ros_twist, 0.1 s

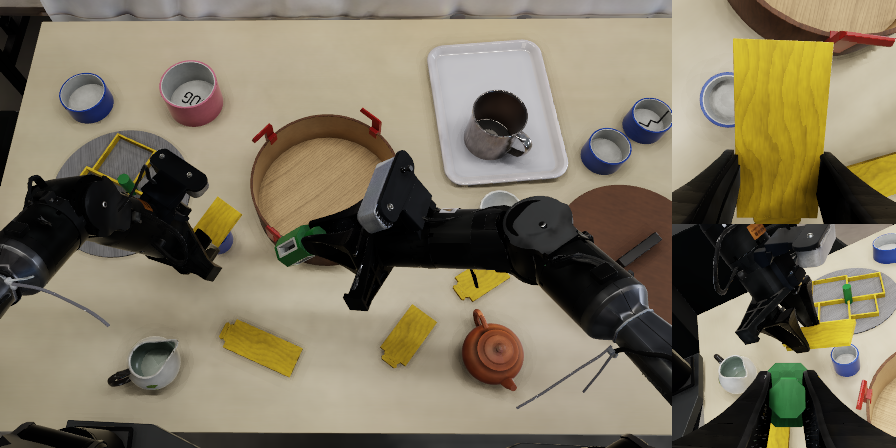R 232 18 260, 15 89 -42, 92 -29 -28, 18. L 268 185 125, 19 -28 -94, -60 -79 11, 43. Camera 8 -16 849, 37 3 -93, 3 -100 -1

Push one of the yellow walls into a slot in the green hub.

right_twist: {linear: {x: 0.000, y: 0.000, z: 0.000}, angular: {x: 0.00, y: 0.00, z: 0.00}}
right_gripper: {position: 0.000}
left_twist: {linear: {x: 0.089, y: -0.136, z: 0.169}, angular: {x: -1.01, y: 0.06, z: 0.89}}
left_gripper: {position: 0.032}
